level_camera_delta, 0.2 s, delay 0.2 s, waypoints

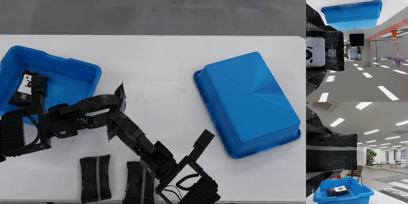R -88 618 277, -72 -6 69, -2 100 6, 75. L -79 618 311, 96 -1 27, 0 -100 -6, 75. Camera 845, 0 89 46, 100 0 0

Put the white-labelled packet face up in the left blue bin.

R498500499500500500515 L500500499500500500459
